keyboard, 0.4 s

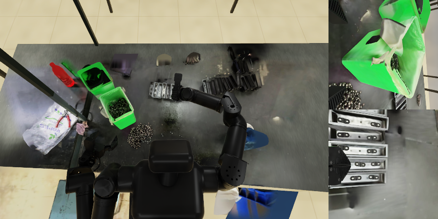R 113 1166 574, 5 93 37, 99 0 -11, 0. L -321 1064 262, 21 58 79, 96 1 -26, 108. Camera 1201, 2 93 37, 100 -2 0

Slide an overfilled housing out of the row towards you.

R> f6
